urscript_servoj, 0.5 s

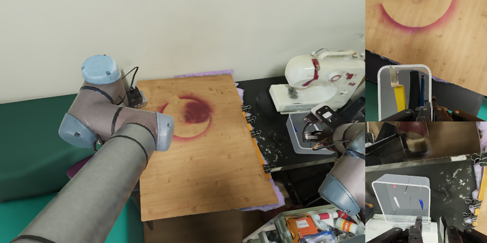R joints 39 -88 131 -163 -73 -37, 494 -471 175, 55 -19 -82, 17 98 -11, 29. L joints 68 -72 99 -122 -87 -129, 614 122 144, 9 3 -100, -95 -31 -10, 4. Camera 189 5 785, 57 -10 -82, -17 -99 1
servoj([0.6871, -1.5412, 2.2853, -2.8463, -1.2669, -0.6413]) # right
rq_move(169) # right
servoj([1.1792, -1.2486, 1.7327, -2.1329, -1.5146, -2.2589]) # left
rq_move(245) # left

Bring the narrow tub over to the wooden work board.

rq_move(168) # right
servoj([0.8402, -1.2852, 1.7903, -2.1638, -1.5173, -2.2035]) # left
rq_move(255) # left
